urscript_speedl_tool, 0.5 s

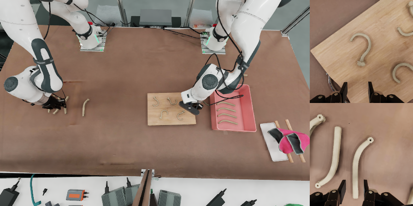R -639 891 268, 0 100 0, 95 1 30, 35. L 233 864 270, -4 100 0, -83 -3 55, 41. Camera 932, 0 95 32, 100 0 0

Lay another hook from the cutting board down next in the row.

speedl(in_tool([0.000, 0.000, 0.000, 0.00, 0.00, 0.00]), a=5) # right
rq_move(153) # right
speedl(in_tool([0.032, 0.013, 0.016, 0.01, 0.00, 0.14]), a=5) # left
rq_move(135) # left
